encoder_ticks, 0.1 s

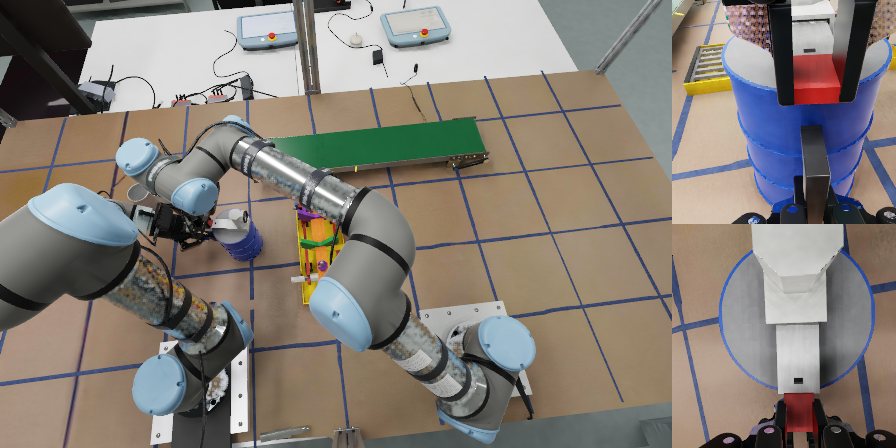R joints 141 -43 46 -92 -93 151, 406 322 172, 0 -3 -100, -99 15 0, 19. L joints -52 -106 -122 -88 55 152, 406 330 82, -10 -84 -53, -99 13 -1, 13. Camera -36 -11 1019, 42 -3 -91, -11 -99 -2
3655,1556,2573,1001,992,3766,19,1459,845,660,1043,2669,3780,13

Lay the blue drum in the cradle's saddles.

3654,1548,2588,994,992,3765,0,1459,845,660,1043,2669,3780,0
